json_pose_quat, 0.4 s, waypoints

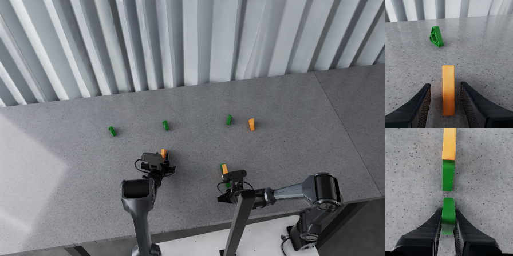R 193 -64 27, 52 -2 -85, -1 -100 1, 14. L 427 182 20, 90 -33 -29, -35 -94 1, 39. Camera -319 202 1206, 59 -12 -80, -21 -98 0
{"right": {"position": [0.193, -0.064, 0.027], "rotation": [0.007, 0.962, -0.004, 0.271], "gripper": 0.014}, "left": {"position": [0.427, 0.182, 0.020], "rotation": [0.107, 0.792, -0.139, 0.584], "gripper": 0.039}}

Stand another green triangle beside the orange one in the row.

{"right": {"position": [0.193, -0.063, 0.027], "rotation": [0.002, 0.963, -0.006, 0.271], "gripper": 0.010}, "left": {"position": [0.431, 0.178, 0.027], "rotation": [0.110, 0.785, -0.144, 0.592], "gripper": 0.040}}
